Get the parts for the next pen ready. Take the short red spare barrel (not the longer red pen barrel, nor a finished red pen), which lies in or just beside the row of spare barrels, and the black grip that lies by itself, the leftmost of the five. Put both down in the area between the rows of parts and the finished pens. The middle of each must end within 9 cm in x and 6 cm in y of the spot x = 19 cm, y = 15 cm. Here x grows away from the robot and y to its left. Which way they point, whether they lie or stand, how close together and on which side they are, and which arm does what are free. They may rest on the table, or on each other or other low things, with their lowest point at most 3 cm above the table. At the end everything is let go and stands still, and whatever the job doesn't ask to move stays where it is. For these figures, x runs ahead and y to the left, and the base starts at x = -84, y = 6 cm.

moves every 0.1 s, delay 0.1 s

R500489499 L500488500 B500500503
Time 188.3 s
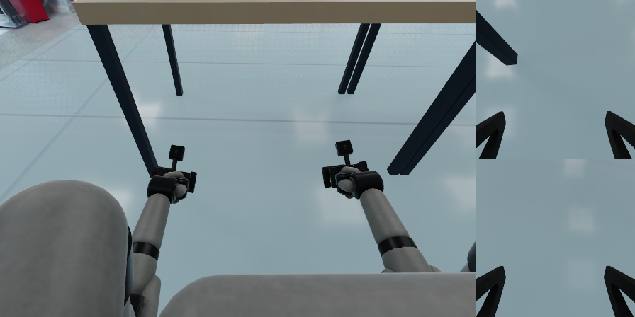C546 R587656386516566573597478499089e574603269 L446659383490568573598520495089e453604267

R501479498499500501500 L499476500
R499463495496498503500 L501461500499502500500
R499457491493497504500 L501454497498504500500
R497451489492496506500 L502449497498506499500
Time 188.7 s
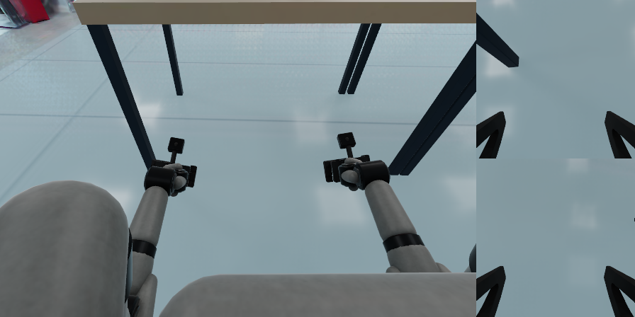C546 R585644383512571569598481503089e577602269 L448647382492570571598519492089e449602267

R497449489491495506500 L503447498497507499500
R495448489491494506500 L505447498496507499500
R495448489491495506500 L507446498497507499500
R495453491492496506500 L506451499498507499500
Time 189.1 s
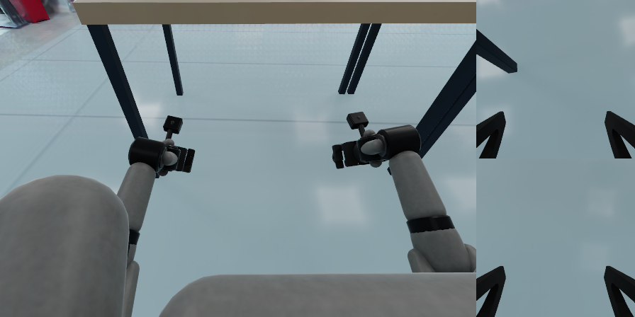C546 R583625378502581559599490511089e584596272 L451627380501574568597516482089e443598269

R494457494493496506500 L505457499498506499500
R494461495494496505500 L505460499497505499500
R499460497495497503500 L506459500497505499500
R503461498495499501500 L506457502498506499500
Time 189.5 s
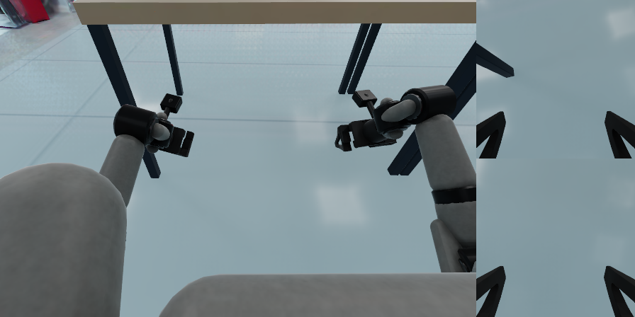C546 R578609375491585551598500518089e591586279 L454611379507577564596512474089e438591274

R503459500 L505457502498506499500
R500457502500498500500 L505457500497505499500
R498471500498501500500 L503468501499503500500
R499470500499500500500 L505469500499504500500
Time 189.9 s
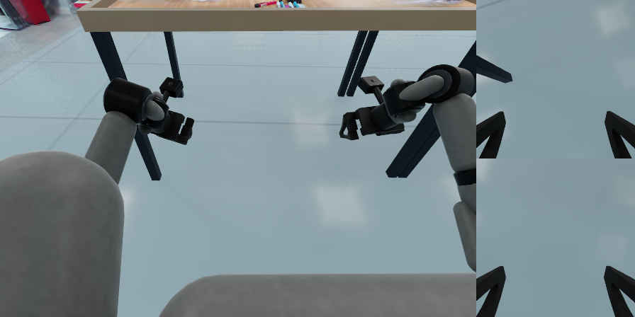C546 R579603376490586551598500520089e595581281 L456603381512577562594511467089e434587278

R499480498498502500500 L502482498498503500500e492463497
R497473498 L503473499497503499500e490458501
R496467499500499501500 L502463501497503500500
R497474499499502500500 L501466503
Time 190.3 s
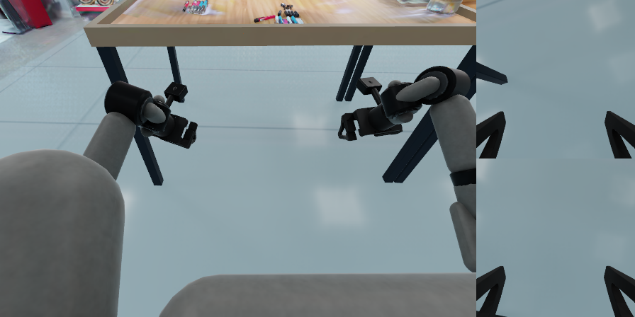C546 R578604376490586550598500519089e594582281 L458607379517580558592508462089e432585278

R496472499500500500500 L501465502500503500500
R496479498498502500500 L502480499499503499500
R496472498 L503473499498503499500
R496467499500499501500 L504465500496504499500
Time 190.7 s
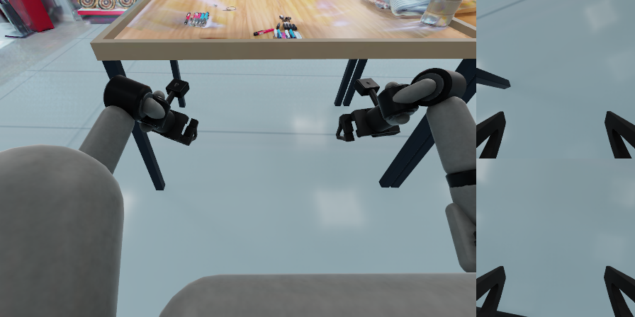C546 R577606376490586551598500519089e593583282 L459608380519580557591508459089e430582280

R497474498498502500500 L503471500497504499500e490454503
R497471499500500500500 L501465503499503500500e489450504
R497479498498502499500 L497476502
R498473498 L498471503499503501500
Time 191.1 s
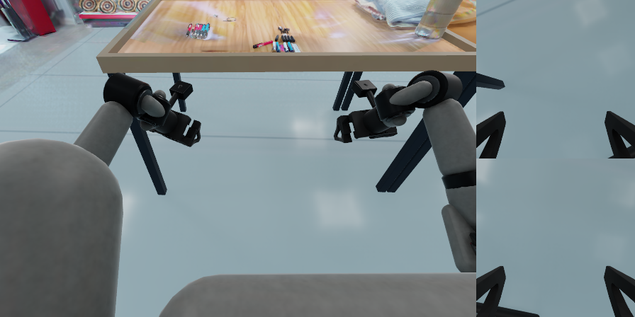C546 R576606376490586551598500519089e593584281 L462609380523582553589504454089e428578281

R498467499500499501500 L499461505499504500500
R499473498498502500500 L499467505499503500500
R497470498 L499464507500503499500
R500465499500499501500 L501462504498504499500
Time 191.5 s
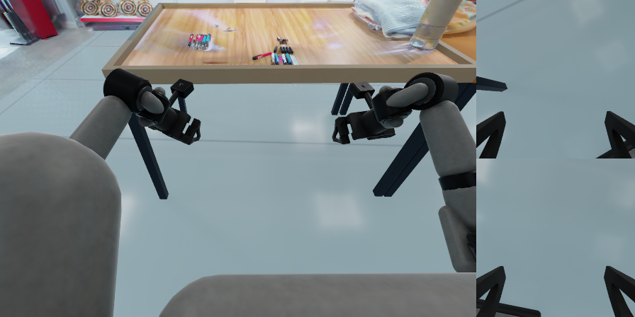C546 R575607376490586551598500519089e592584281 L462609381527582550587502450089e426573282

R500473498498502500500 L498471503498503500500e494453503
R499470498 L497463506e494452504
R501464500500500501500 L497461505499502500500
R501473498498502500500 L496470505
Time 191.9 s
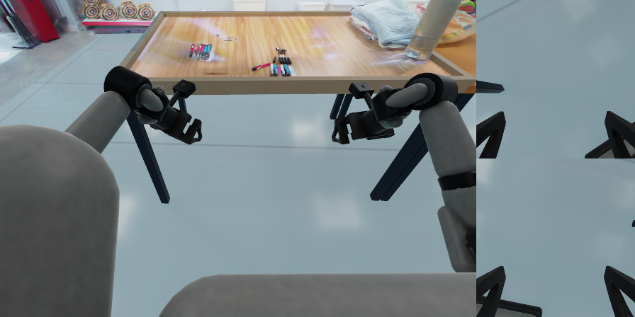C546 R574607376490586551598500520089e592585281 L462609382528584546585500447089e425569284

R500471498498502499500 L498464506
R502465500500500500500 L498461503
R501473498498502500500 L499472502
R500471498 L499468502
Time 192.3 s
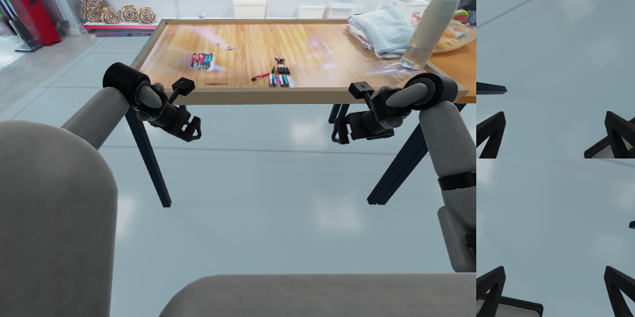C546 R574607376490586551598500519089e592585281 L462608384529583547584501446089e424567285

R502464500500500500500 L499463502
R501473498499502499500 L500471502
R500481498498502499500 L499478501
R501483498 L500482501e499470499
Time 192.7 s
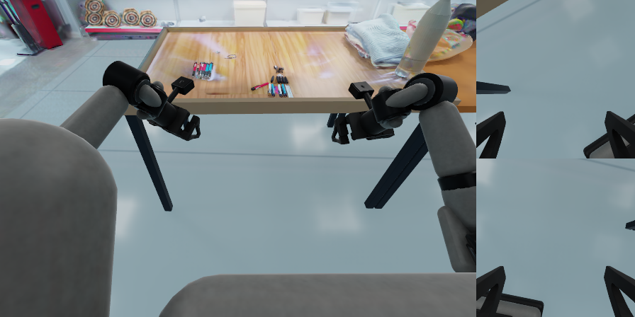C546 R575608376491586551598499518089e592586281 L461609384529584547585501447089e424567285

R499489498 L500488500e498479500
R501495499 L498492500
L496495502
R501503499 L497496502
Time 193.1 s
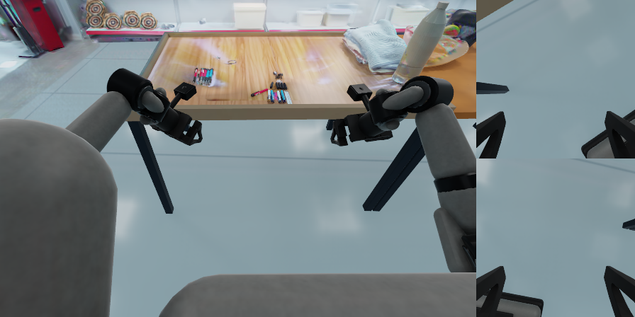C546 R574609376491586550598499518089e591586281 L462612383530584545584500446089e425567285

R501503499 L497496502
R501503499 L497497502
R502503499 L497497502
R501503499 L497497502
R501503499 L497497502
R501503499 L497497502
R502502499 L497497501
R501502499 L498497501
R501502499 L499497501
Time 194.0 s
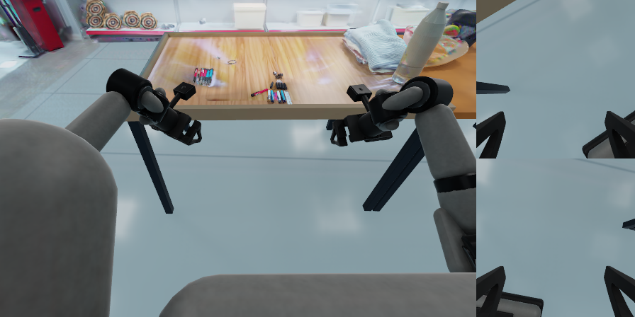C546 R574609376491586550598499518089e591586281 L462612384529584546584500446089e424567285

R501502499 L500497501
R502501499 L500497501
R502501499 L500497501
L500497501
L500497501
L500497501
L500498501
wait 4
B505501496
B510501493
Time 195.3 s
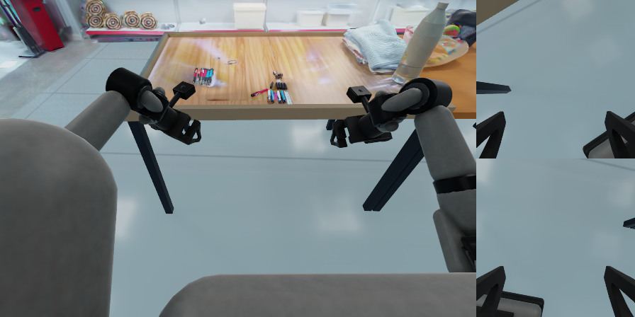C546 R575610375491586550598499518089e591586281 L462611384529584546584500446089e424566286

B515502490
B518503490
B519503488
B519503488
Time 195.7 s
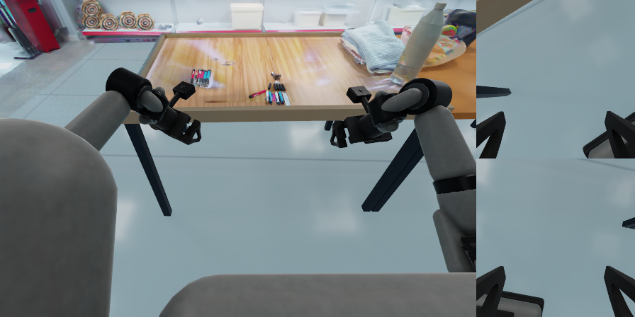C546 R575610375491586550598499518089e591586281 L462611384529584546584500446089e424566285

B519503488
B519503488
B519503488
B519504488
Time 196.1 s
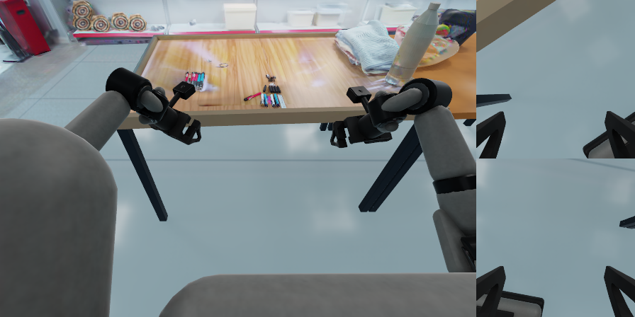C546 R575610375491586550598499518089e591586281 L462611384529584546584500446089e424566285

B519504488
B519504488
B519503488
B519503488
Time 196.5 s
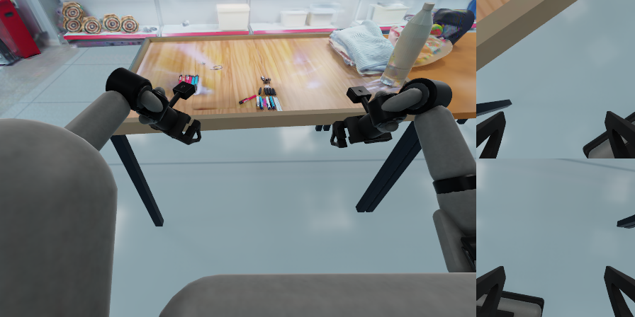C546 R575610375491586550598499518089e591586281 L462611384529584546584500446089e424566285

B519503488
B519503488
B519504489
B519504489
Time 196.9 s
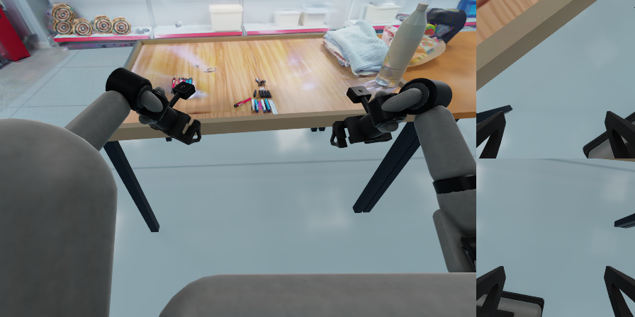C546 R575610375491586550598499518089e591586281 L462611384529584546584500446089e424566285

B519504488
B519503488
B519503488
B519503488
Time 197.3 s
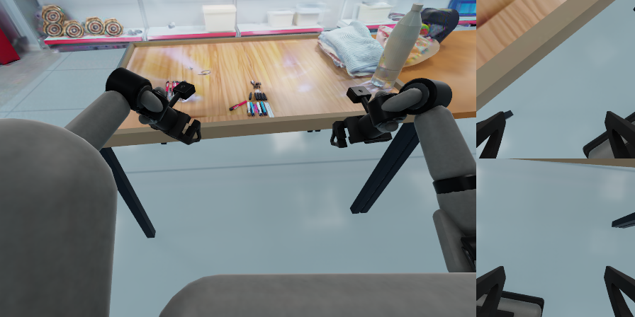C546 R575610375491586550598499518089e591586281 L462611384529584546584500446089e424566285

B520503488
B520503488
B520503488
B519503489
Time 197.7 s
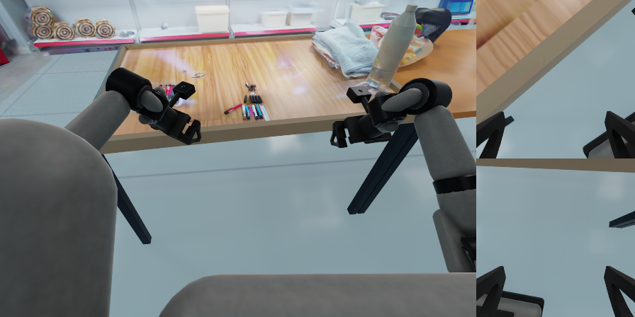C546 R575610375491586550598499518089e591586281 L462611384529584546584500446089e424566285

B519503489
B519503488
B519503488
B519503488
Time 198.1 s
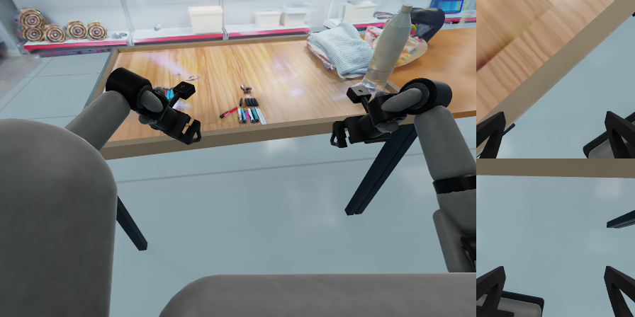C546 R575610375491586550598499518089e591586281 L462611384529584546584500446089e424566285

B519503488
B519503488
B519503488
B519502488
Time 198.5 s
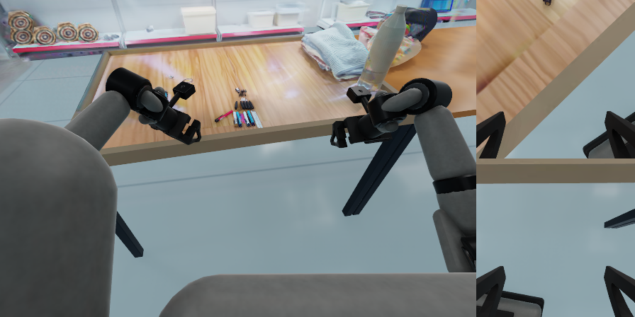C546 R575610375491586550598499518089e591586281 L462611384529584546584500446089e424566285

B519502488
B519502489
B520502489
B520502488
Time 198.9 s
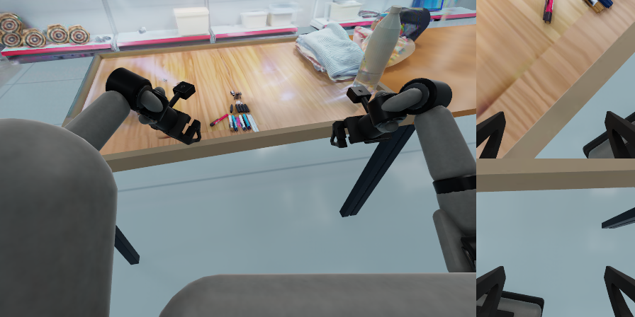C546 R575610375491586550598499518089e591586281 L462611384529584546584500446089e424566285

B520501488
B520501488
B519501488
B519502488
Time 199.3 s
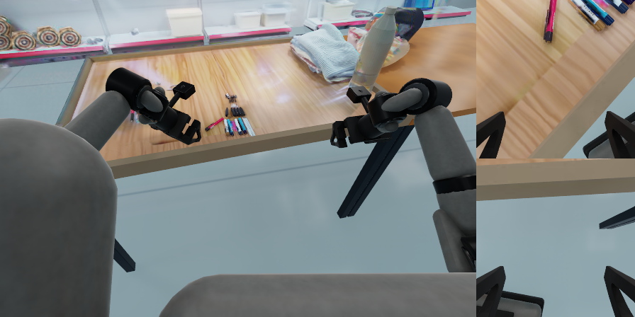C546 R575610375491586550598499518089e591586281 L462611384529584546584500446089e424566285

B519502488
B519502489
B520502489
B520501488
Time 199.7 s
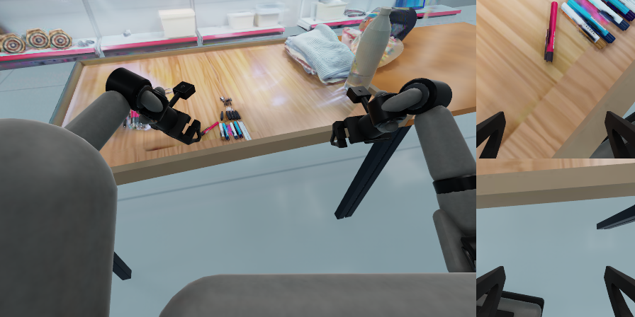C546 R575610375491586550598499518089e591586281 L462611384529584546584500446089e424566285

B520501488
B520501488
B519502488
B519502488
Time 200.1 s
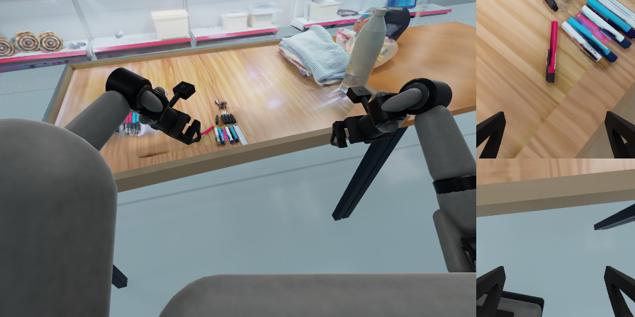C546 R575610375491586550598499518089e591586281 L462611384529584546584500446089e424566285

B519502488
B519502488
B520502489
B520501489
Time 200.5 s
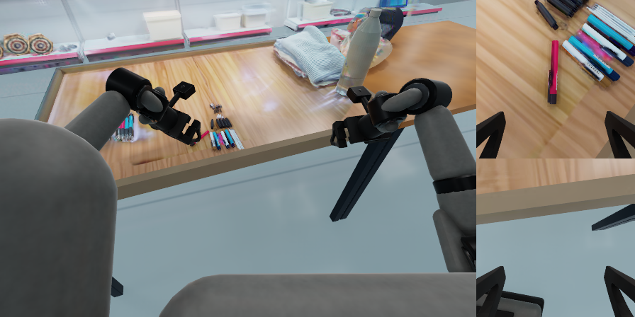C546 R575610375491586550598499518089e591586281 L462611384529584546584500446089e424566285

B520501488
B520501488
B519502488
B519502488
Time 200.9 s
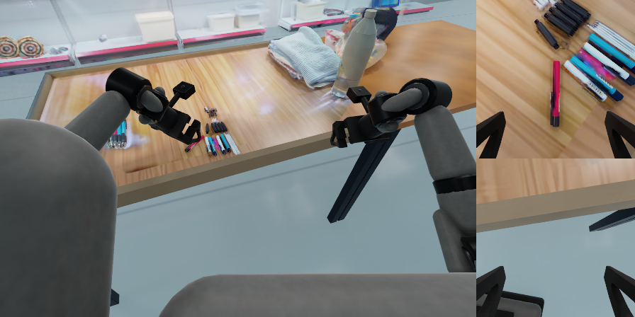C546 R575610375491586550598499518089e591586281 L462611384529584546584500446089e424566285

B519502488
B519502488
B520502488
B515501492
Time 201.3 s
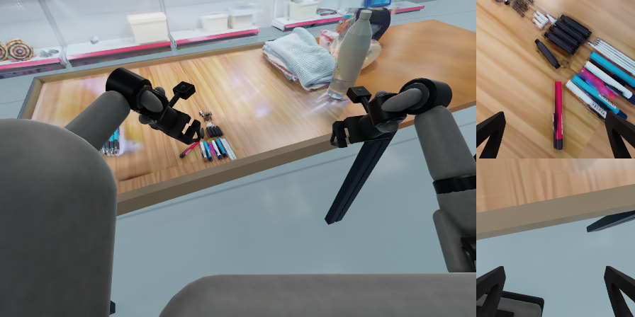C546 R575610375491586550598499518089e591586281 L462611384529584546584500446089e424566285

B510500496
B505500498
hold
hold
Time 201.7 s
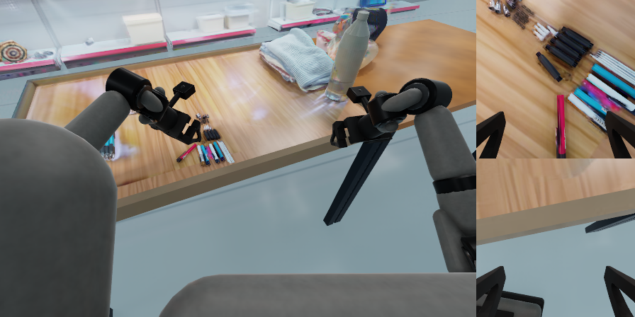C546 R575610375491586550598499518089e591586281 L462611384529584546584500446089e424566285

hold
L500502499500500500460
L501505499500500500460
L503510500500499500460
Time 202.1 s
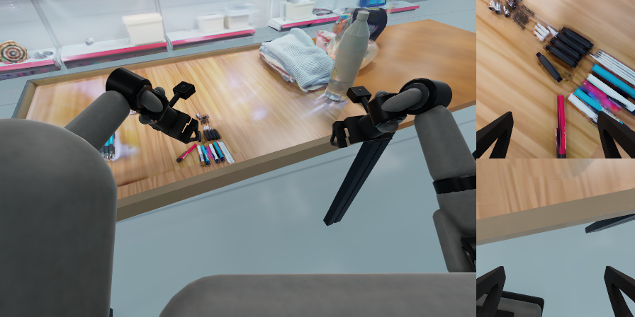C546 R575610375491586550598499518089e591586281 L462611384529584546584501446055e425567285

L503514499500499500465
L503512498500499500481
L501510498500499500495
L501509500
